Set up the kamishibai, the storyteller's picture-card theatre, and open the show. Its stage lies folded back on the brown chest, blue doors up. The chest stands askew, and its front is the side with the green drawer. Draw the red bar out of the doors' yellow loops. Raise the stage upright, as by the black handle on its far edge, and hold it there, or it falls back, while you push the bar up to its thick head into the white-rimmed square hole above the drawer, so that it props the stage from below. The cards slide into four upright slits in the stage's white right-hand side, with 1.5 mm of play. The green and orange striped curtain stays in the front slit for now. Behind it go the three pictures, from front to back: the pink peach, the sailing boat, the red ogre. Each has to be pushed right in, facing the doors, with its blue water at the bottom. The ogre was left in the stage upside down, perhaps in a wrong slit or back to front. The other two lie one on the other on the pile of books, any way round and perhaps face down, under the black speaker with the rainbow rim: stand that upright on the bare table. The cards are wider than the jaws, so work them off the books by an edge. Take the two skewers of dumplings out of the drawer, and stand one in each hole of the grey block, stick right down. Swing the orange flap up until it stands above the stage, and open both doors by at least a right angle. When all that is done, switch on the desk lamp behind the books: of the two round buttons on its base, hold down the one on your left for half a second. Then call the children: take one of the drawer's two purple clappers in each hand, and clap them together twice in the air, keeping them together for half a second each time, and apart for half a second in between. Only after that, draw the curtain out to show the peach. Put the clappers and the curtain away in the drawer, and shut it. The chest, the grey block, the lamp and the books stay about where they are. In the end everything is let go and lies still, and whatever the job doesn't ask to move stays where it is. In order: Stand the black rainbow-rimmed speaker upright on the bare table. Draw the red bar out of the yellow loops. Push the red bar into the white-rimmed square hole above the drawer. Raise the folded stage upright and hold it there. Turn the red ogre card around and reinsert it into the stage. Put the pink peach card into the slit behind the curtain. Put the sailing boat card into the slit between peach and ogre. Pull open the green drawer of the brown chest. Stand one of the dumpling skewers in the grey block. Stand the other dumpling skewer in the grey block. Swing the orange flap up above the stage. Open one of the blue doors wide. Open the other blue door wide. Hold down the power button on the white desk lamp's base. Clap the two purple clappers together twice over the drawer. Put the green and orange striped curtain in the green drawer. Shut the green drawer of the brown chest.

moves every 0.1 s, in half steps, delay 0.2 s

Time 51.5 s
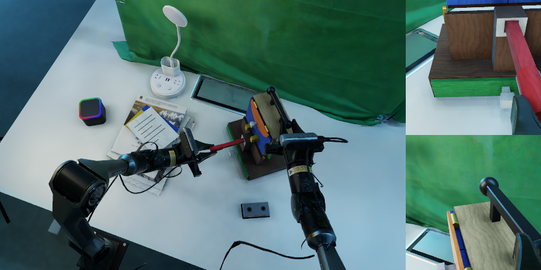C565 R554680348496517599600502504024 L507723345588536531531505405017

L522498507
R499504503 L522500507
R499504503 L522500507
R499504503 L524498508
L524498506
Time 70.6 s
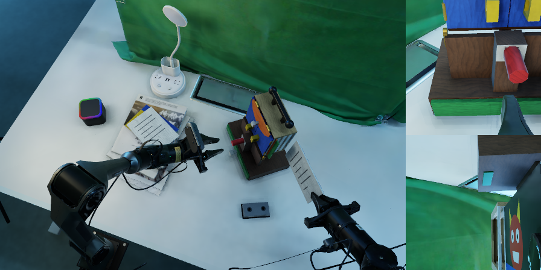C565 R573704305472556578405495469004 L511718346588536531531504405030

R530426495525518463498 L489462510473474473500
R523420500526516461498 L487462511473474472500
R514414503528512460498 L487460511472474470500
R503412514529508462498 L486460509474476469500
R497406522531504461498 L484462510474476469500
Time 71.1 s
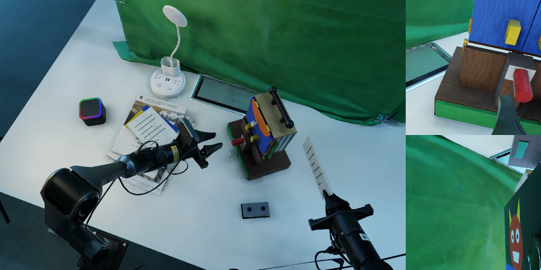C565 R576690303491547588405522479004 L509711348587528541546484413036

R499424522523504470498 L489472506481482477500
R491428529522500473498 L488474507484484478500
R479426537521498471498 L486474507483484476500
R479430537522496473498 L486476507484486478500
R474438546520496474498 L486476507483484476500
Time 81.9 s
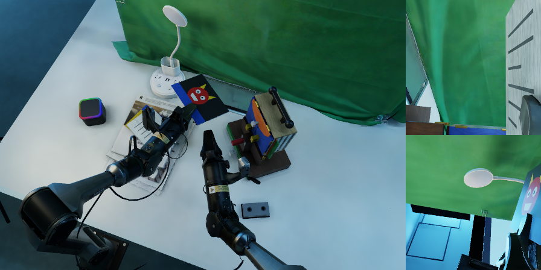C565 R502684340486495599515599507036 L490692366555518582516402511004

R568472446516500456500 L526494472484514504497
R565474445517500453500 L525496470483514506497
R549486459517500452500 L523494468481512507497
R538492469517500452500 L518494468481512507497
R527498482517500452500 L514496467482510509497
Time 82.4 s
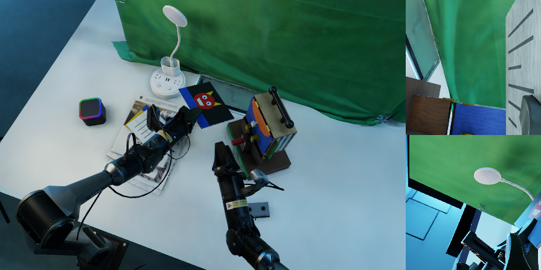C565 R510679330480492598540590516036 L494692362560528575520404521004

R524500485517498452500 L511496466482510509497
R521502486517498452500 L509496465483510511497
R520504484517498452500 L505494466483508511497
R517508483515498454500 L500496466483506511497
R519510482515498454500 L498500465481504511497
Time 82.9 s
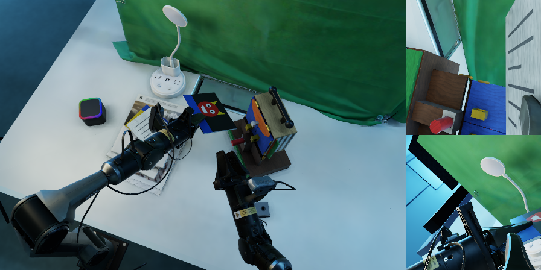C565 R511679325471490595566570527036 L496693357562542566528409532004

R519512482517498453500 L497506463481504511497
R517512483517498453500 L497510463481506513497
R517514481517496453500 L498512460483508512497
R516512479517496453500 L499512456483510511497
R515516477517496453500 L500510453482510509497
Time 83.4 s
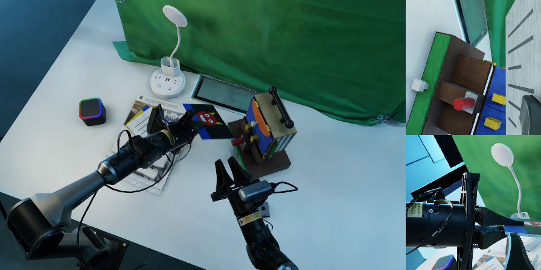C565 R511682321462491592583542538036 L495695352559556558537417543004

R513518478518496455500 L501508451482512509497
R515520476518494455500 L503508448481514507497
R515520476518494455500 L504506447481514507497
R514522474518494455500 L504506446481514507497
R514524474519494457500 L504504446481514507497
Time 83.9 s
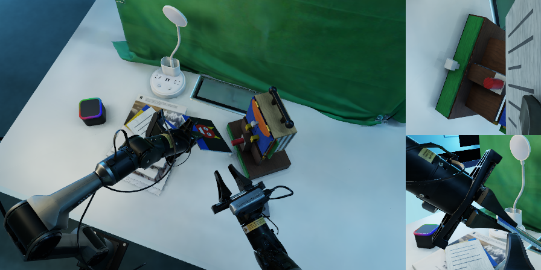C565 R510685316453495588588509547036 L495698344557567547545427551004

R513526472519492457500 L503502444481516507497
R513528472519492457500 L504500441482518504497
R513526470519492459500 L504498441482518504497
R513524472519492463500 L506496445484516504497
R514520480513496472500 L505496454488514502497
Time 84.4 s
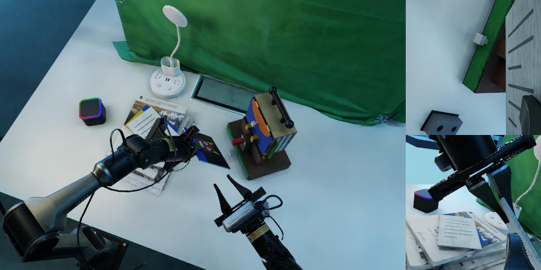C565 R509691309444501583580475554036 L495700335557576533554436555004

R514514484512496479500 L503494461490512502497
R514512486509498484500 L502494465491512499497
R517512488509498484500 L503494467491510499497
R517512488507498485500 L503494467493510498497
R516508490507500489500 L502494471494508500497
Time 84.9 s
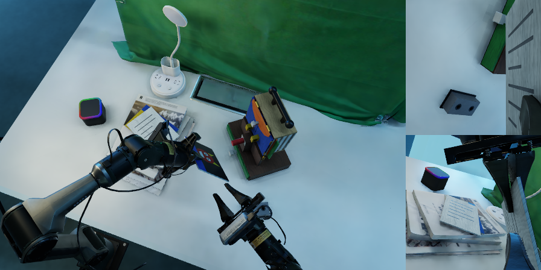C565 R509695305439505579570455556036 L495700329556579523559442556004

R516510490505500490500 L502492471494508500497
R516512490505500490500 L504492471494508500497
R515508495504502494500 L504494475495508498497
R516506498 L504494482497506497497
R517502500 L505494485
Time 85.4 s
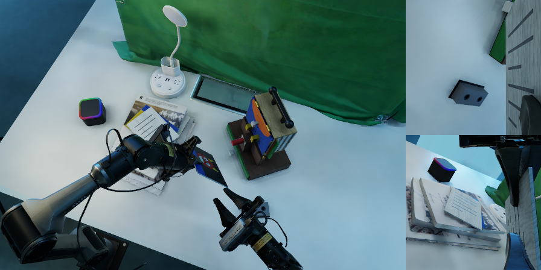C565 R509697302437508577562446557036 L494700326556581518562445556004

R516500503499506504500 L502494487
R516498503499504504500 L502494487
R516498503499504504500 L502494487
R513496502501504504500 L502498489
R506494500 L501500491
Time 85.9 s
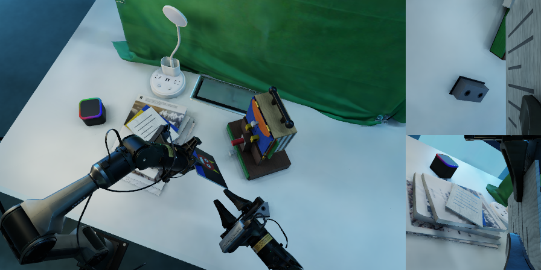C565 R509698302437509577561444556036 L495699325557581517562445555004

R502494499 L501502496
R503496501 L499504496
L499504498
hold
hold
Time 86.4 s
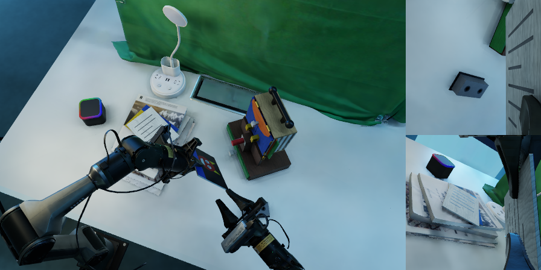C565 R510697302438508578562445555036 L495698324558580516562444555004

hold
R493498509
R485496518
R479494529
R474496535
R474500533
R476504528499502498500
R484506521
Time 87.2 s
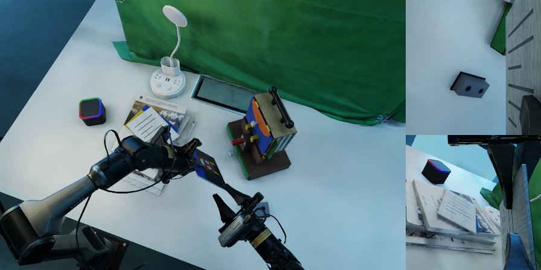C565 R508695306438506578564446555036 L495699324558580516562444555004

R487506517
R485504518
R483504519
R483504519
R485506518
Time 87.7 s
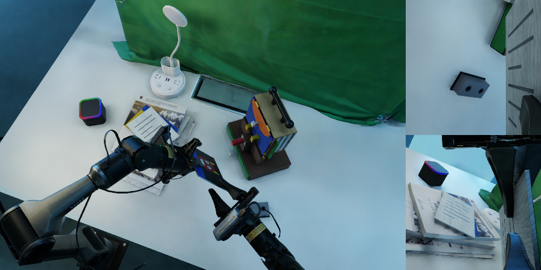C565 R506695309439505579565446554036 L495699324558580516562444555004

R488506515
R491508510
R492508507
R492508507
R494508506499500496465
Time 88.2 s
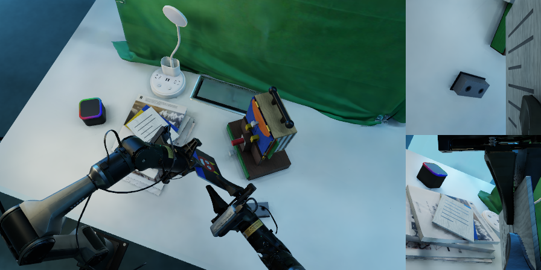C565 R504694311439505579565446554036 L495699324558580516562444555004

R494508506499500496465
R495506504499500496480
R499502504
R499500504
R499500504
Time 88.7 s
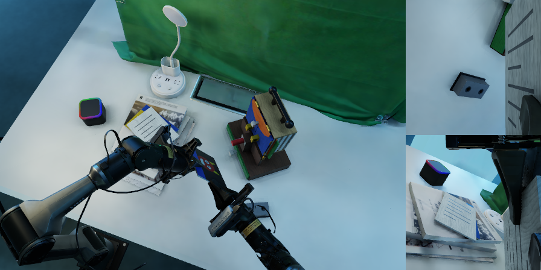C565 R503695311438506578563445554004 L495699324558580516563444555004

hold
hold
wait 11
L499494496498500501533
L496490495498500501533
R504498499497502503498 L483472493500500500523
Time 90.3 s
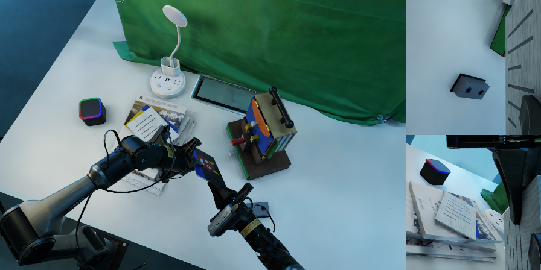C565 R503696311438507578563444554004 L495699324557580516563444554004

R505494496498502505498 L471454496502500499505
R514492493492506513498 L465448502504502501500
R522486490487510522498 L463454509507502502500
R529486485481514530498 L472474523510506503485
R534488483479516535498 L479488531513510506485
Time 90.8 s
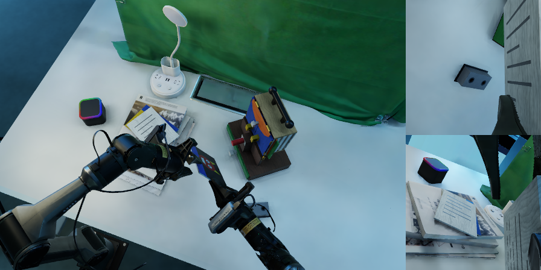C565 R504696312440508580567450555004 L491693321557581514564446554035

R538490482478516538498 L486498537515512507492
R538492482476516539498 L491506539515514507500
R538492482476518539498 L492512543513514508500
R538494482476518539498 L490512544513514508500
R540496481476518539498 L490512544513514508500
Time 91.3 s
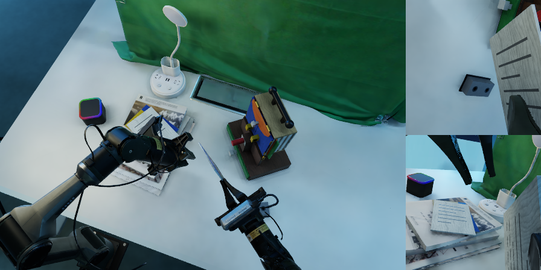C565 R511693311449507586583478551004 L488692326555582516570444545021

R540498481476516539498 L490510542513514508500
R540500481476516539498 L490512542513514508500
R541500483478516538498 L490512542513514508500
R541502483478518540498 L488512543513514508500
R541502483478518540498 L486512543513514508500
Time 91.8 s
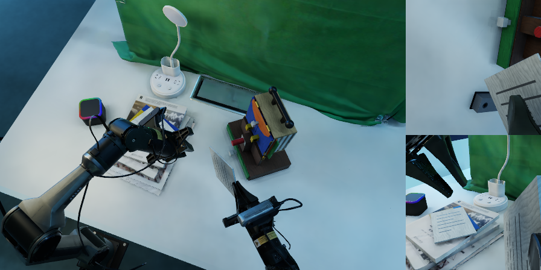C565 R519692309459509591591510540004 L487694333553583517576445533021

R543502483478518540498 L486512543513514508500
R543504483478516538498 L486514543513516508500
R543506483478518538498 L484514544512516509500
R543506483478518538498 L483514542512516509500
R543506483479518537498 L483514542512514509500
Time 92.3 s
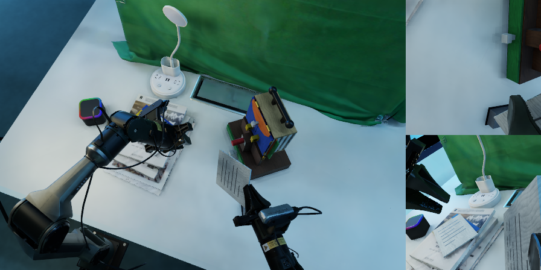C565 R527691306468514594588542524004 L485697340550584518582447520021

R543506483480518539498 L481514543511514507500
R540508481480518539498 L481514543511514507500
R540510481478518540498 L480514544511516507500
R540512481478518538498 L479516542512516509500
R538512482479518537498 L478516540512516509500
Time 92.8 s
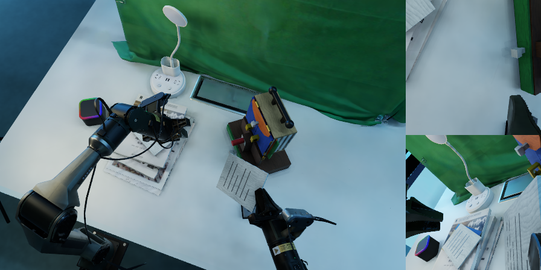C565 R534692304476520595573568504004 L482700347548586519586450508021

R536508481482518538498 L476516540512516509500
R536504481483518540498 L476516540511516507500
R536504481483518540498 L474516541511516507500
R534506481482518538498 L474518541511516507500
R531506485482518538498 L474518541511516507500
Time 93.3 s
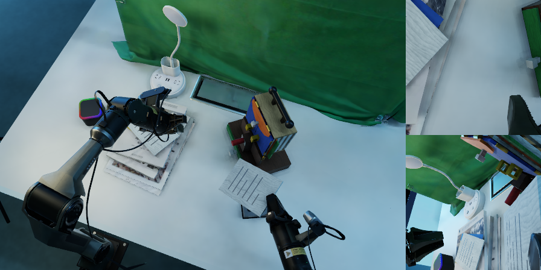C565 R542694301483529594549585483004 L479704353546587519589454494021

R531504485483518540498 L473518542511516507500
R528504484483518540498 L472516540511516507500
R528506484485518540498 L472516540511516507500
R526506484485518540498 L471518538511516507500
R525506487485518540498 L469518537509516507500
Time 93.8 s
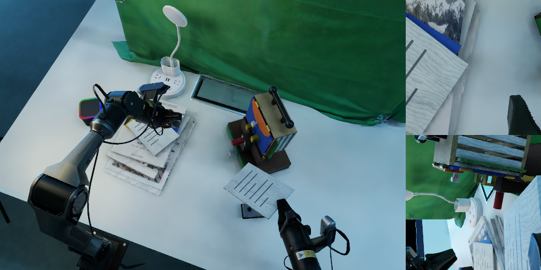C565 R548696298486538592520592465004 L475708360544587519589459481021

R521504488486516537498 L470518534509516507500
R518504491489514534498 L471516532508514505500
R514504491491512527498 L476512528508512504500
R508500493495506517498 L482508521505508502500
R507500495498504511498 L485506518505506502500
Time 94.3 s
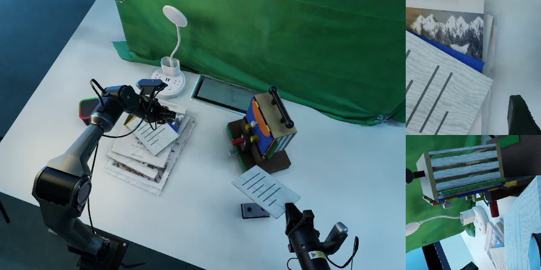C565 R554698296487544589489588454004 L470712366543588519588464469021

R507500495497504510498 L483506517503504503500
R507500495496506512498 L481506519503506503500
R509502495494506513498 L481508519505506502500
R509504497494506513498 L480508520505506502500
R505502496496502506498 L485506516
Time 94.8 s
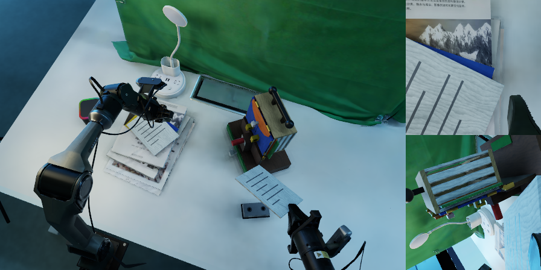C565 R555698296487546588477585452004 L469713368542589519587466464021

L488502513
L491500512
L491498510
L491500510
L493498509
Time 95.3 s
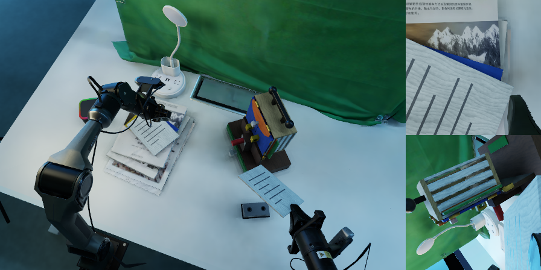C565 R556698295487547587469582451004 L467714369542589519586467461021

L495500508
L496500506
L497500503
hold
hold
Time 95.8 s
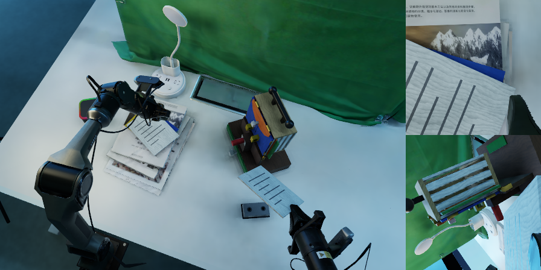C565 R556698295487547587470582451004 L466714370542589519586468461021

R508504499497506514498 L491506510503506501500
R517510500491514527498 L481514519506510504500
R520510501486518539498 L473520525506516506500
R518510502487520545498 L471522525506518506500
R518512504486520550498 L470522523506518506500
R519512506487520552498 L471522519506518506500
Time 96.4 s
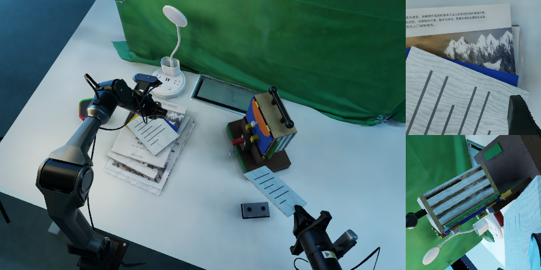C565 R559699295487550586458576450004 L463716373542589520585470455021

R518510508487520552498 L470524517506518506500
R518510508489520551498 L468524518506520506500
R516512509489520551498 L469522520506520506500
R517512511489520551498 L468522518506518506500
R517510513489520553498 L467524516506518506500
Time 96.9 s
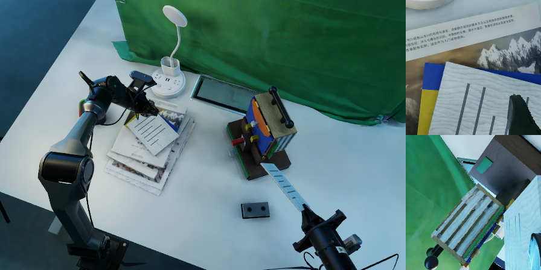C565 R565702296484553583431554452004 L456721378540589520579477444021

R518510515489520553498 L467524516506518504500
R518512515490520555498 L467524516506520504500
R518510515492520554498 L467524514506520504500
R510504511495514538498 L479516507503514503500
R509502512496512536498 L481514505501512504500
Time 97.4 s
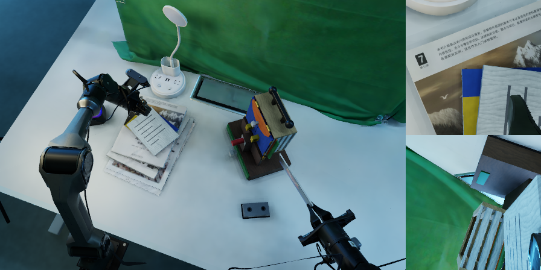C565 R570706298477555581412525459004 L449726383540589520573483433021

R509502512498512535498 L481512507501512504500
R509504512498512535498 L482512504501512504500
R505500515498510530498 L485512501501510502500
R500498519498508524498 L489508498501506502500
R499498522499506522498 L492506496
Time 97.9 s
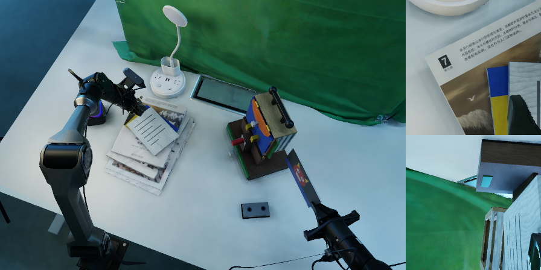C565 R574708300473553581406505465004 L445729386539590520567487427021

R496498518500506519498 L497504497498504501500
R493498517501504515498 L498504494
R490496519500504513498 L500504494
R491496516502502510498 L500502494
R496498512501504508498 L502502493
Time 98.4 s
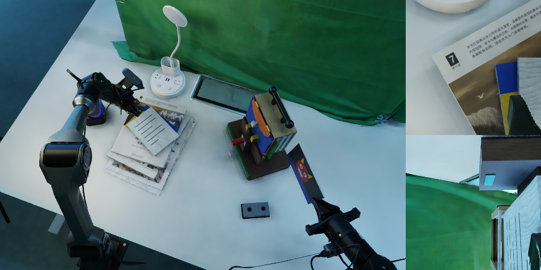C565 R574708303471551581405497468004 L443730386539590520566488426021

R498498507500504506498 L502502493
R498498507500504506498 L502500495
R499498504500504506498 L501500496
R499500504500504506498
R499500504
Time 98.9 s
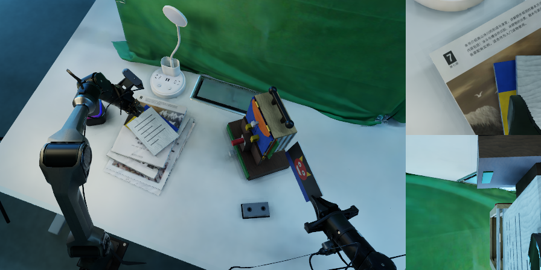C565 R574708304470550581405495468004 L443730386539590519565488425021

hold
hold
hold
hold
hold
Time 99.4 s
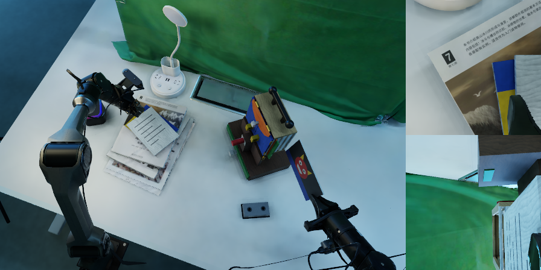C565 R574708305470549582405493469004 L443730386539590519565487425021

R496506501497500497498
R495510504496498495498
R496510506496498495498
R498508505
R498504507
R500500506
R500498506
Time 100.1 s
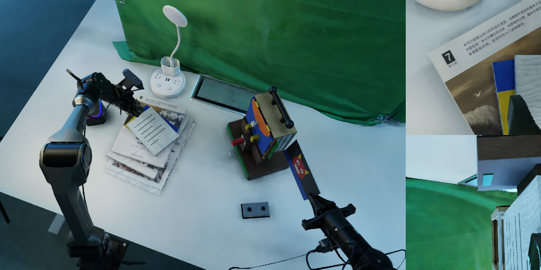C565 R573709305470551581405493469004 L443730386539590519565487425021

R501496504
R501496504
R501496504
R501496504
R501498504
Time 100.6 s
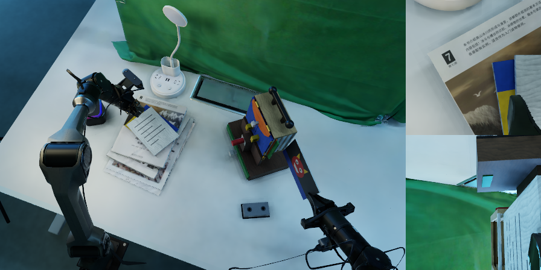C565 R572709306470552580405494469004 L443730386539590519565487425021

R499500504
hold
R499500503
R499498504
R499498504
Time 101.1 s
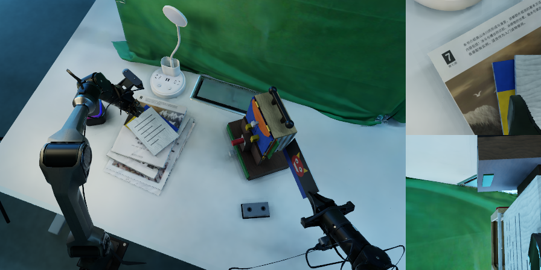C565 R572709307471552580405495469004 L443730386539590519565487425021

R499500504
R499500504
R502500506
R504498505
R501498504
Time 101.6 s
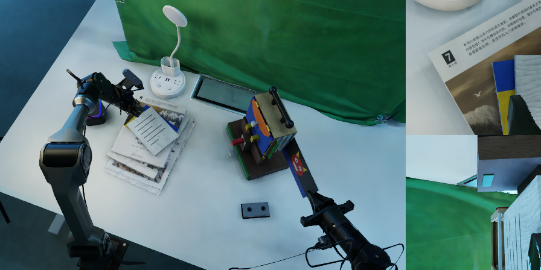C565 R572709307470552580405495468004 L443730386539590519565487425021

hold
R494498502
R492498501
R494498502
hold
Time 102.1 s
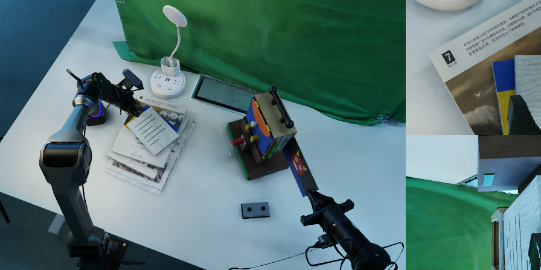C565 R572709308471552580405495469004 L443730386539590519565487425021

R498498501
R499500503
R498500505
R498500505
R496502508
R497504510
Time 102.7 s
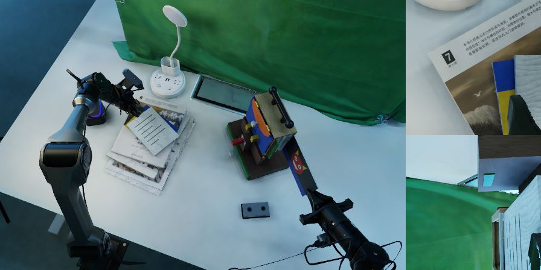C565 R572709309471552580405494469004 L443730386539590519565487425021

R496502512
R495500515497500499498
R496500512
R496498512495500498498
R496498512494498496498
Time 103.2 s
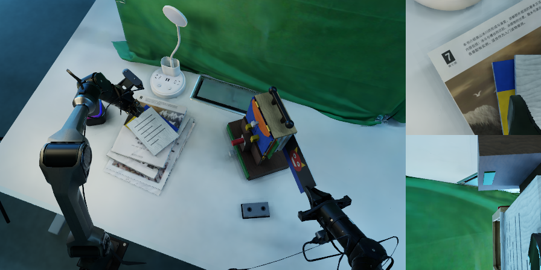C565 R571709311471552580405494469004 L443730386539590519565487425021

R496496512494498496498
R496496512492498496498
R496496512492500496498
R496496512492500496498
R498496511492500496498
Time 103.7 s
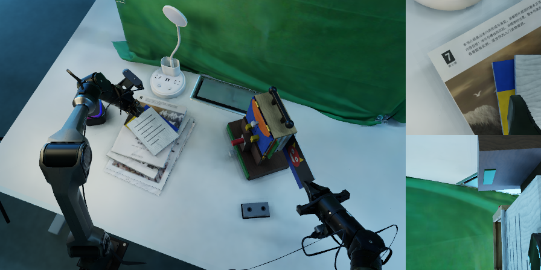C565 R570708314471555579405494469004 L443730386539590519565487425021

R498494511494498496498
R498496507494498496498
R497500510
R496502512
R495502515
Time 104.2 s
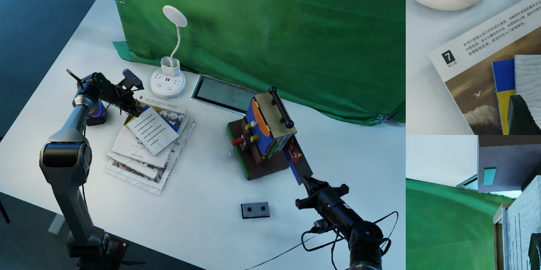C565 R569707317471558576405494469004 L443730386539590519565487425021

R495502515
R495502515
R495502515
R495502515
R495500515
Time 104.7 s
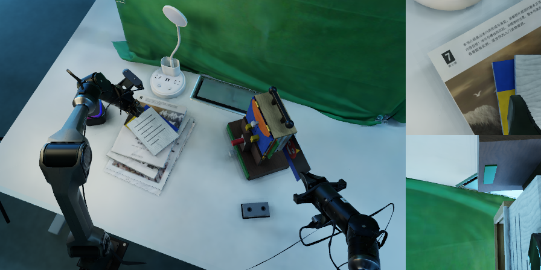C565 R568707320472558576405494469004 L443730386539590519565487425021

R495500515
R495500515
R495502515
R495502517
R495500517
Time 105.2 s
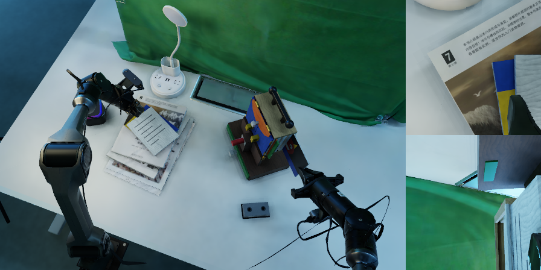C565 R567707324472559576405494469004 L443730386539590519565487425021

R495500517
R495500515
R494500513
R494500513
R495500515
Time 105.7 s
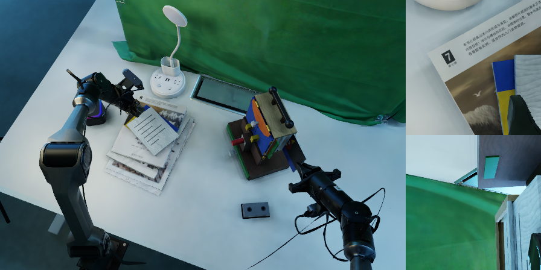C565 R566707327471559576405494469004 L443730386539590519565487425021

R495500515
R495500517
R495500515
R493500515
R493500515
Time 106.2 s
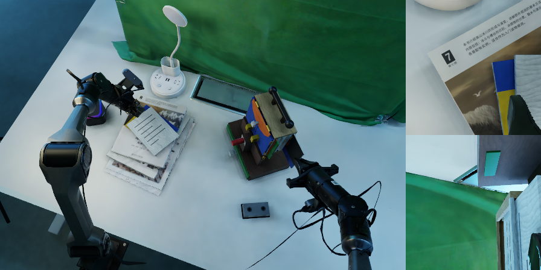C565 R565707331471559576405494469004 L443730386539590519565487425021

R493500515
R493500515502500499498
R493500515
R493500515
R492500518
